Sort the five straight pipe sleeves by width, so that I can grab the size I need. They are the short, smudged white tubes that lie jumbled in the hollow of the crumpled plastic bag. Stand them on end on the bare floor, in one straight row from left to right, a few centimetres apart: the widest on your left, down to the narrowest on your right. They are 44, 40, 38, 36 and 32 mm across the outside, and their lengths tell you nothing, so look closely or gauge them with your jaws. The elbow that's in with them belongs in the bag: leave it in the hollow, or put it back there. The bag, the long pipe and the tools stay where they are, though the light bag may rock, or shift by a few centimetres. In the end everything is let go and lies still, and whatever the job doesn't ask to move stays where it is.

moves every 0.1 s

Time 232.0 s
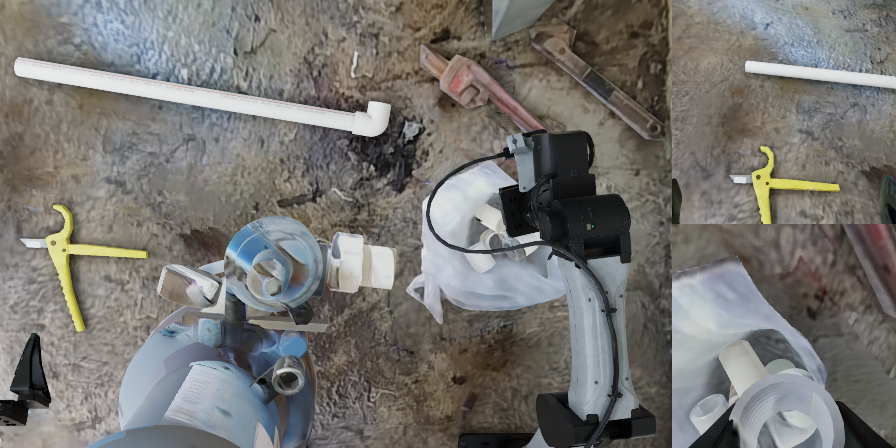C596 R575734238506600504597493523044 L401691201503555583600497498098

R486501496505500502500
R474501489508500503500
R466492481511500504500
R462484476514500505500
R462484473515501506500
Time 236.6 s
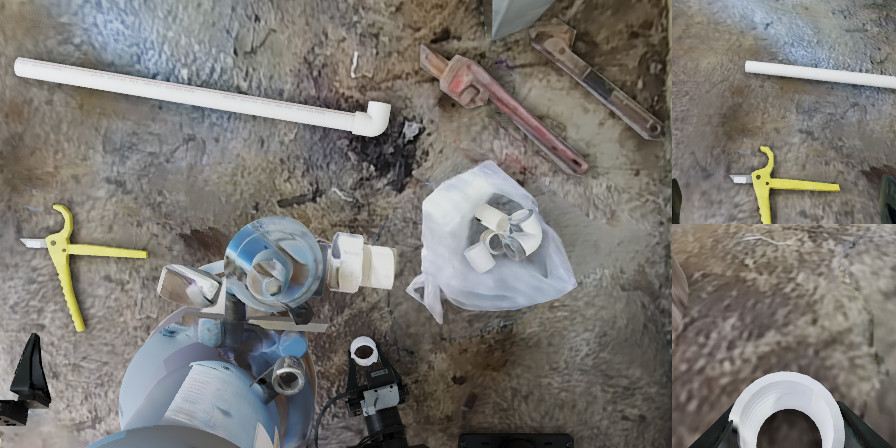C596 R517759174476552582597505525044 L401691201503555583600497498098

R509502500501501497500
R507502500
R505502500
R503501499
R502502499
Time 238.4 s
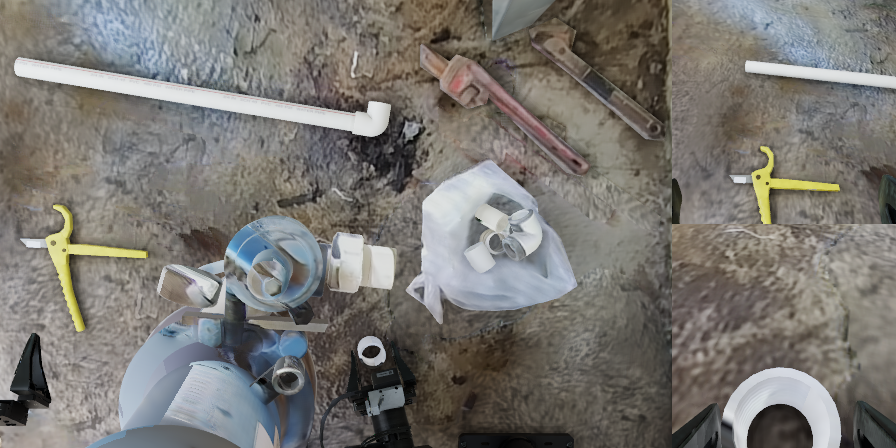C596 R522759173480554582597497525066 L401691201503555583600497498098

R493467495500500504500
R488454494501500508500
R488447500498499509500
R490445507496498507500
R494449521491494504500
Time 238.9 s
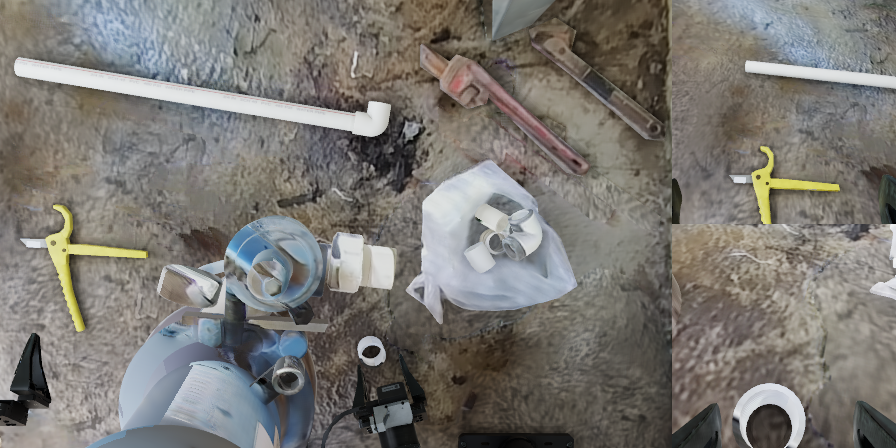C596 R523745173480558579596496527066 L401691201503555583600497498098

R498455533486491501500
R502465536484487498495
R501472533484483497495
R499478527486482498500
R500479527486482498500
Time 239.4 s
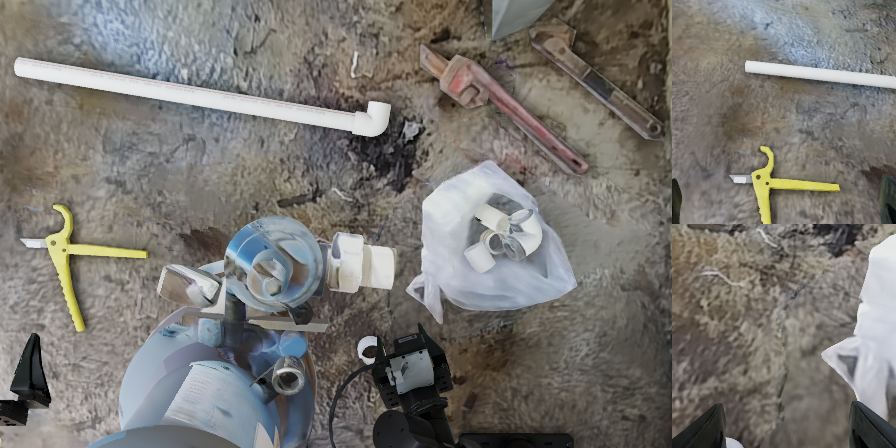C596 R530735188481574564594495533061 L401691201503555583600497498098

R503480530487482499500
R505482532487483499500
R508486531487482499500
R509487532488482499500
R511486534489483499500
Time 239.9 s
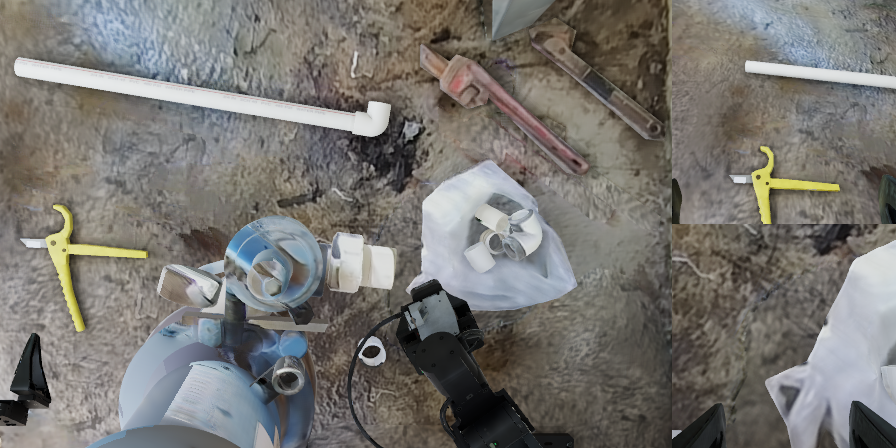C596 R538733201481588544589497545061 L401691201503555583600497498098

R503487523494486501500
R505488524494486501493
R512490525492487500493
R520491535491487499500
R511491526495489501500
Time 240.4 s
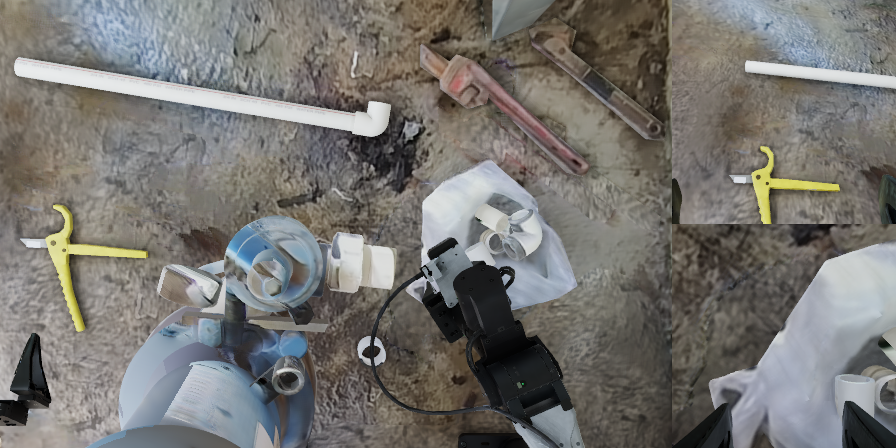C596 R547732210482595527583500555055 L401691201503555583600497498098

R511492525495488501500
R516493524493488500500
R524496532492488499500
R528500532491488499500
R528501531491487498500
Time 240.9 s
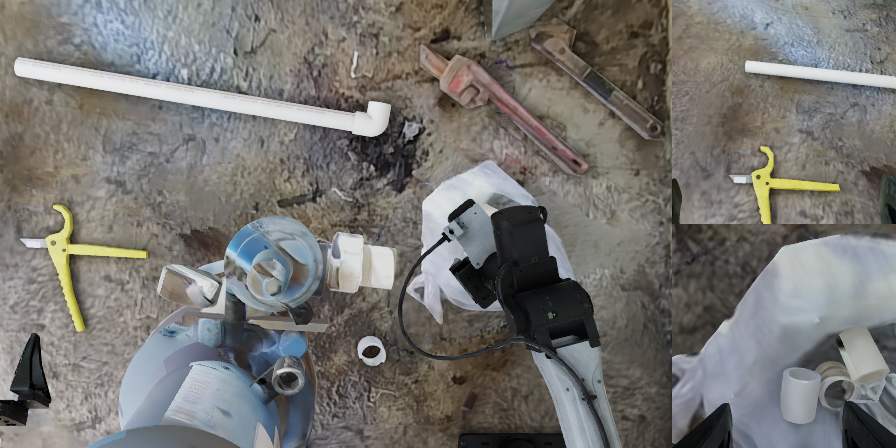C596 R557733219486599509577505564055 L401691201503555583600497498098

R525501528492487499500
R523504525493487499494
R522506521494489499494
R520507518495490499500
R515505514497493499500
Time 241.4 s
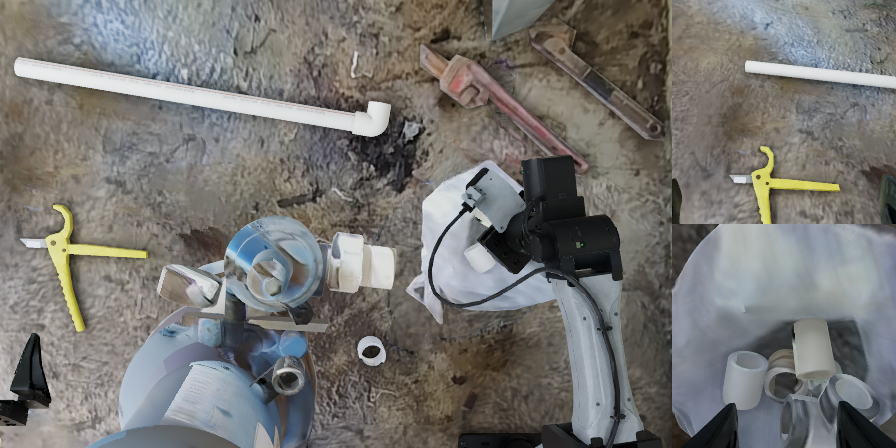C596 R567736226490599494569512572049 L401691201503555583600497498098

R512506512498494499500
R509507509498496500500
R508508508497497500500
R508508507497498500500
R507507507
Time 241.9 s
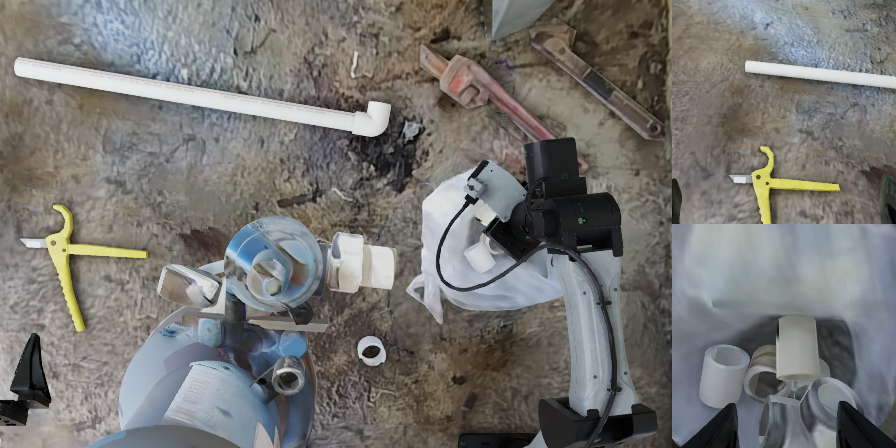C596 R569740227492599488565514575049 L402691201503555583600497498098

R505507506499499500500
R504507505
R503508505499500500500
R503505504
R502503503
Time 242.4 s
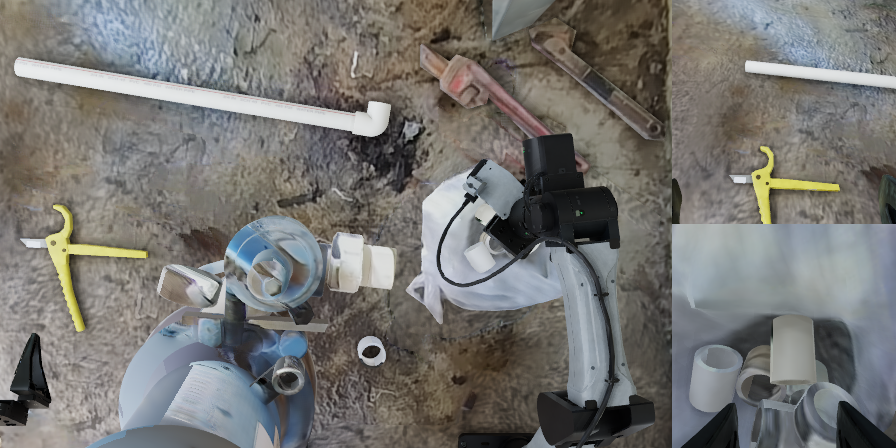C596 R570742228494599486564515575049 L402691201503555583600497498098

R502501504
R502501504
R502501504
R501501504
R501500503
R500499502
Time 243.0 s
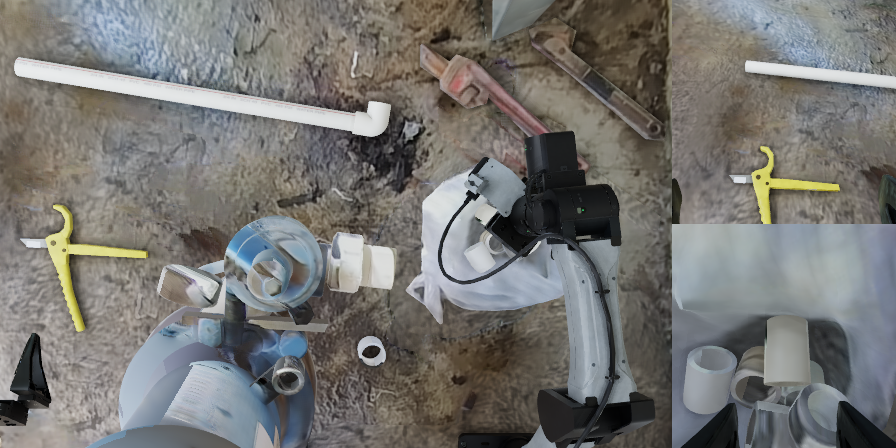C596 R571742228494599486565515575049 L402691201503555583600497498098

R499499502
hold
hold
hold
hold
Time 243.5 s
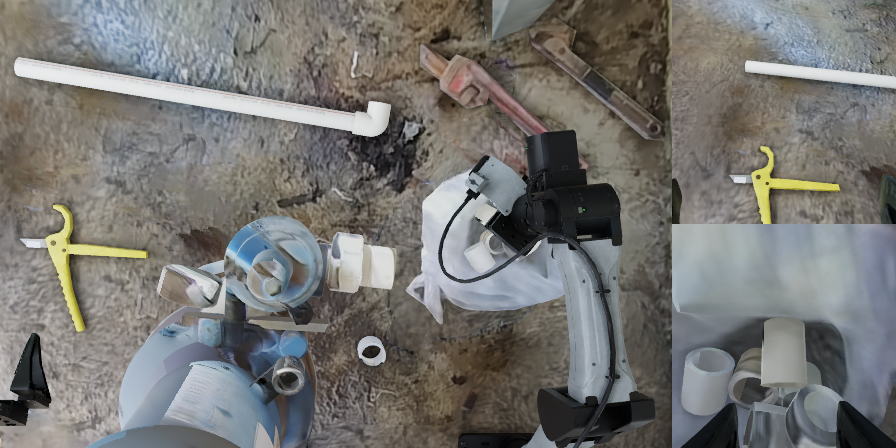C596 R571742229493599486565515575049 L402691201503555583600497498098

hold
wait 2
R500507497
R500514494
R500523490
R500521488498501500500
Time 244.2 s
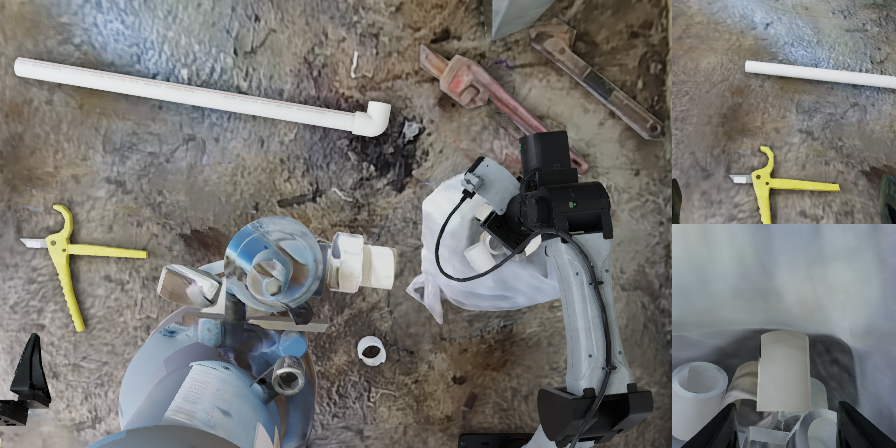C596 R571750228493599484565516575049 L402691201503555583600497498098

R500511490
R499506493
R499503494
R499502494
R499499494
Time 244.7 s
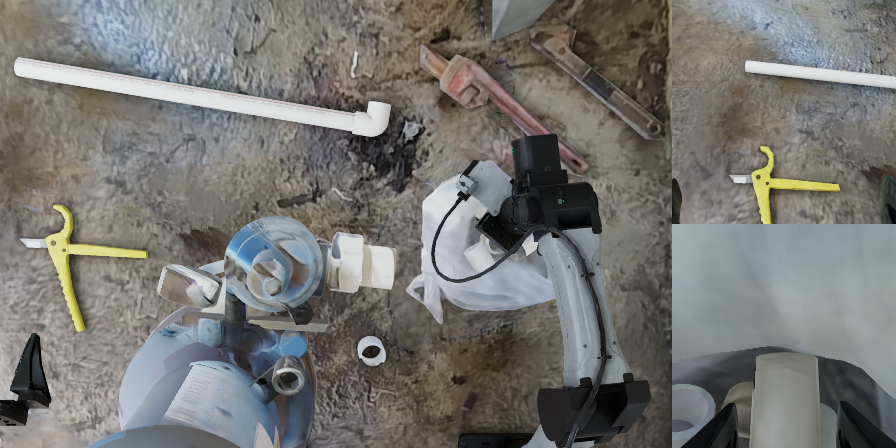C596 R571756227493598483565518574049 L402691201503555583600497498098

R499498494
R499497495
R499496495
R499495497
R499495499
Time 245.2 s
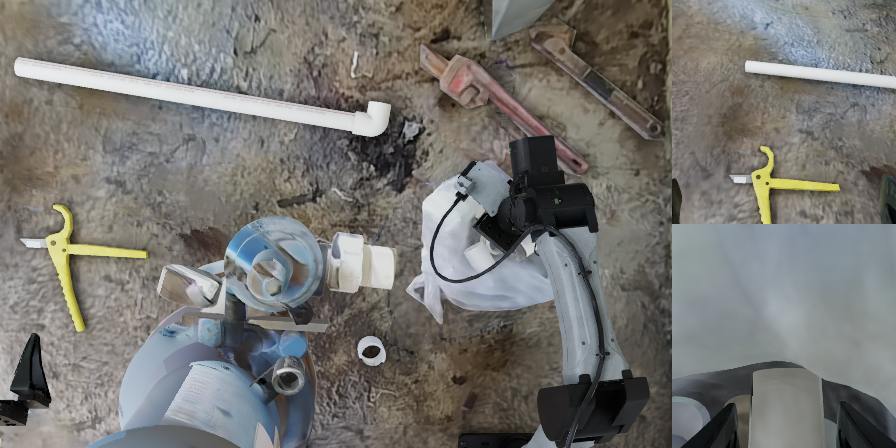C596 R570758226492598483565518574049 L402691201503555583600497498098

R499494498
R499494498
R499494498
R499494498
R499494498
R499494497
R500493498
R501495499
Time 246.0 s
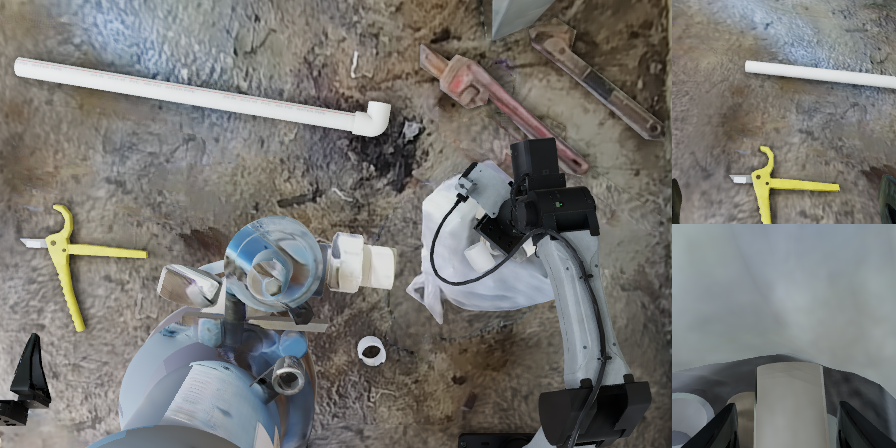C596 R571757226492598484565517574049 L402691201503555583600497498098

R501497500
hold
hold
hold
R501500500500500500477
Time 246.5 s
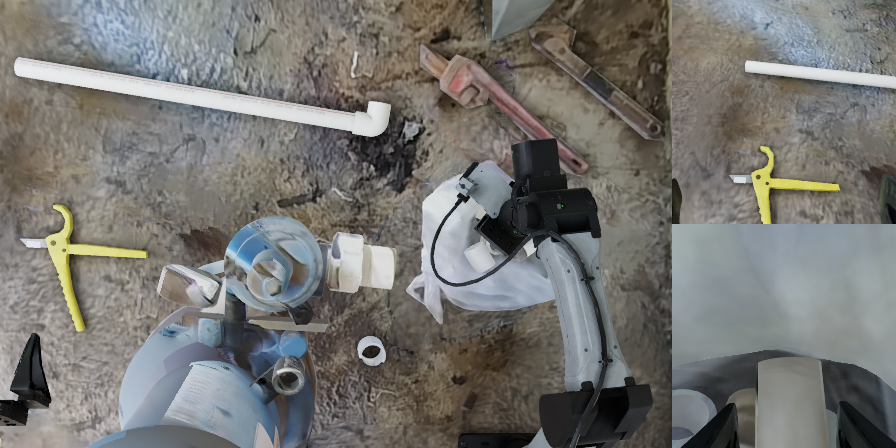C596 R571757226492599485565516574043 L402691201503555583600497498098

R500500500500500500477
R500500500500500500489
R500500500500500500494
R500500500500500500494
R500500500500500500494
R498493500500500500504
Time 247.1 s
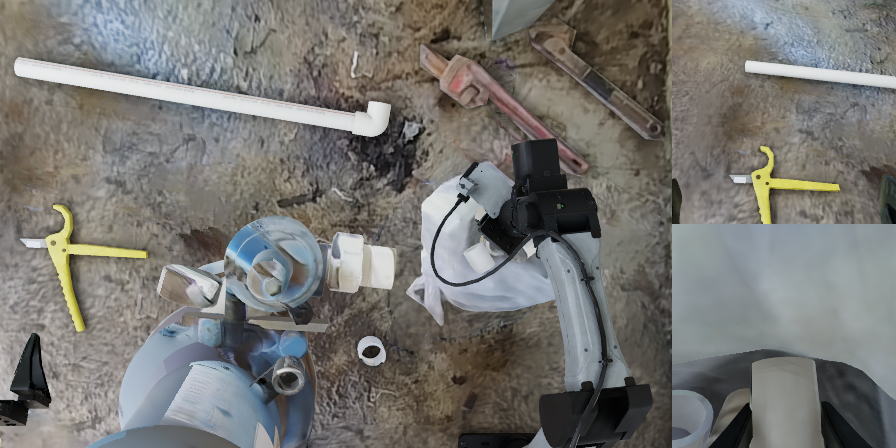C596 R571757226492599485565516574032 L402691201503555583600497498098

R495486501
R492473500
R488460499
R486451501504499501500
R486446503506499501500
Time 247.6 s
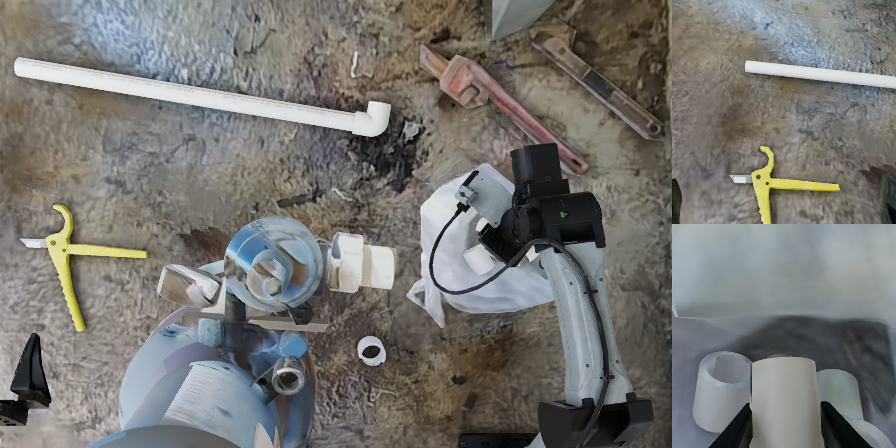C596 R569746222493598481566519573032 L402691201503555583600497498098

R490456504506500501500
R493467503505500501500
R495481503503500501500
R495490504503500501500
R495493505503499501500
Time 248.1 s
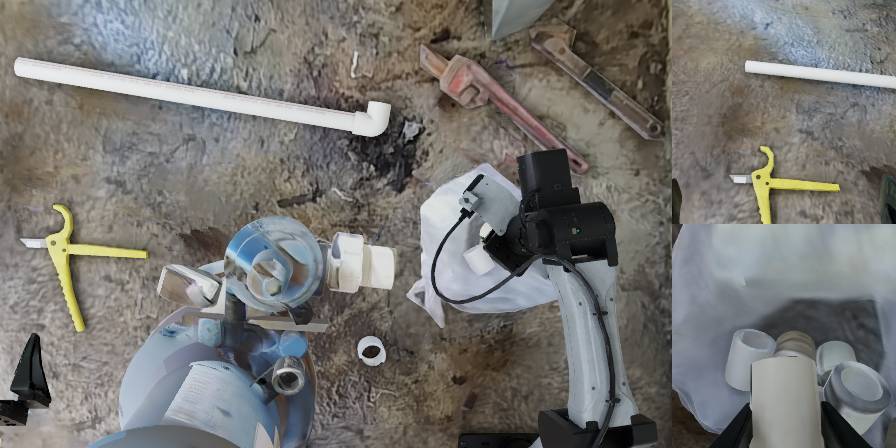C596 R568738221493598483566517573032 L402691201503555583600497498098

R495493505503499501500
R495493505503499501500
R495493505503499501500
R496494505
R497496503
R498497501
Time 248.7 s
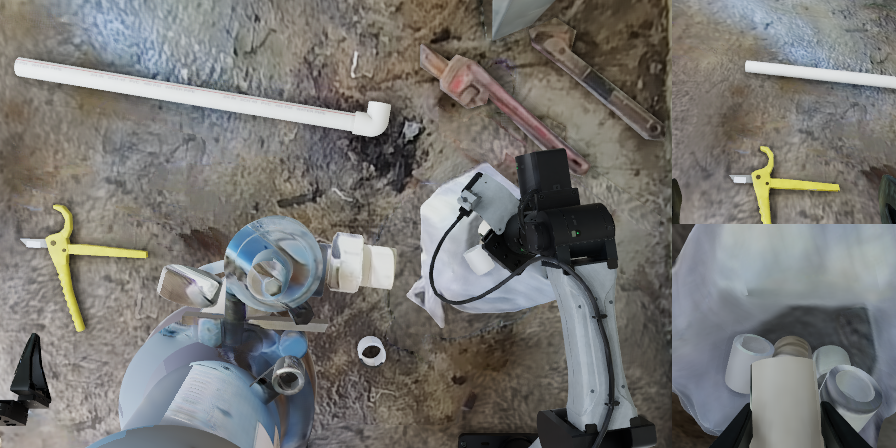C596 R567736223493599485565516574032 L402691201503555583600497498098

hold
hold
hold
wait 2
R502498490499498496500
R505497480498495492500
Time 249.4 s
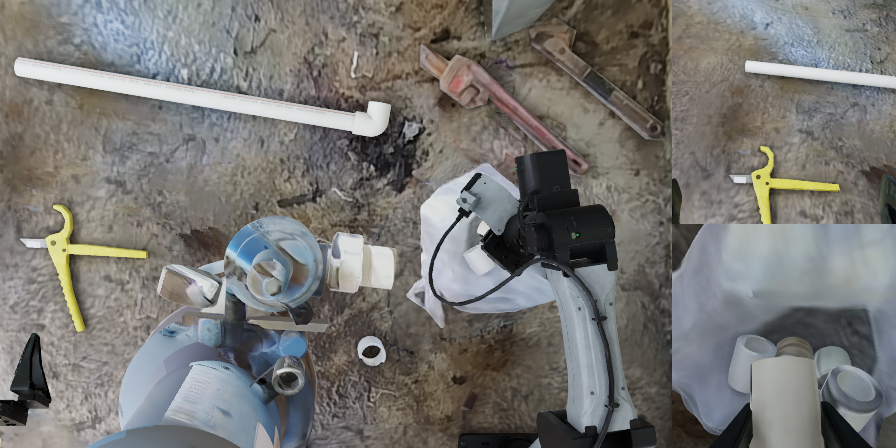C596 R566735222493599486565515575032 L402691201503555583600497498098

R510497466497492487500
R516500458495490484500
R518504463495491484500
R521507464495490484500
R522510462495490483500
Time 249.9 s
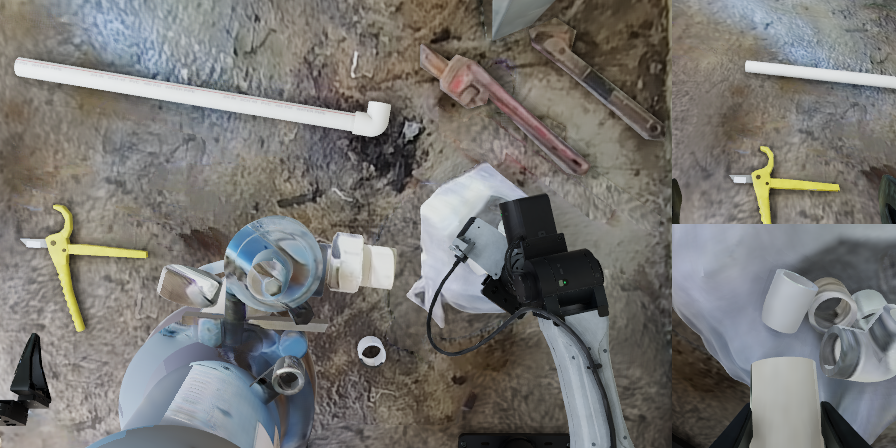C596 R569732207509598483559509580032 L402691201503555583600497498098

R523510458494489482500
R523511458495488482500
R525513458495488482500
R526514458494488481500
R522512471495491485500
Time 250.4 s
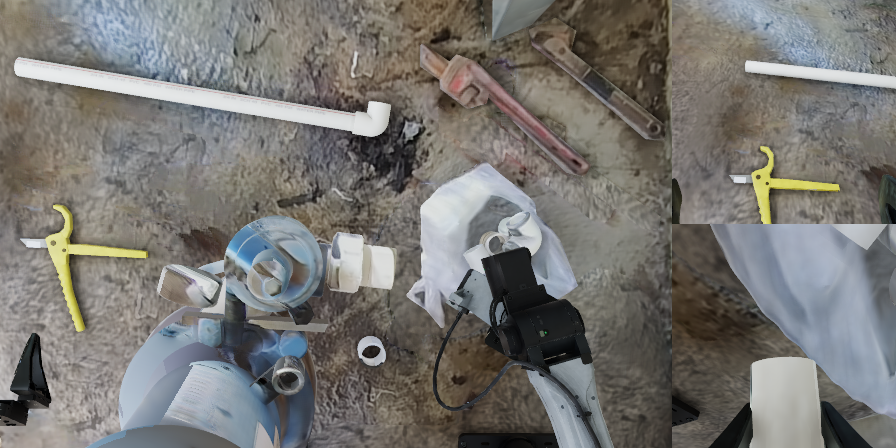C596 R576734190528594482549502587032 L402691201503555583600497498098

R522515472495491485500
R523519469495491484500
R525522460494489482500
R521516471495491486500
R521520475496492486500
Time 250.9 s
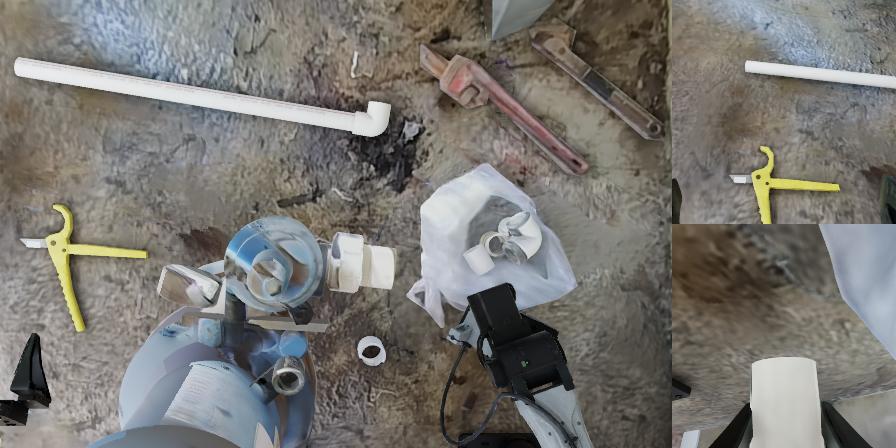C596 R582740178542589484540498591032 L402691201503555583600497498098

R521526476496492486500
R521529471494492485500
R519528477495494487500
R516526484496495489500
R514524488497497490500
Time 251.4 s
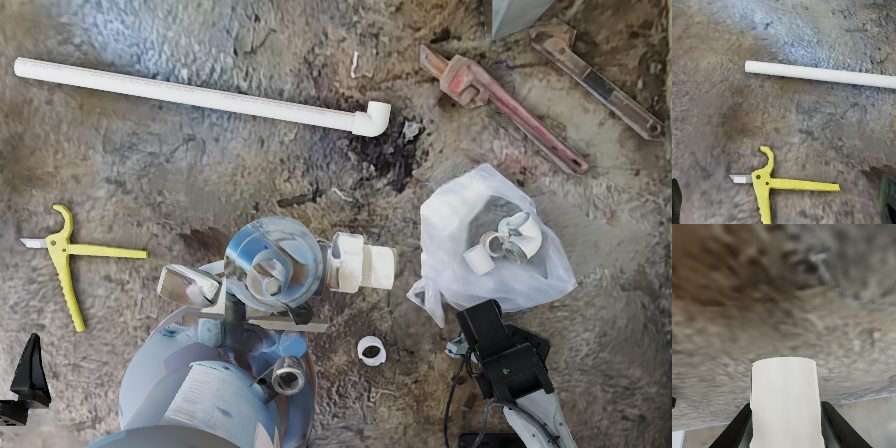C596 R586749172551585487533495594032 L402691201503555583600497498098

R513521488496497491500
R512516489496498492500
R512516490495499493500
R511516491495499493500
R511517491494499493500
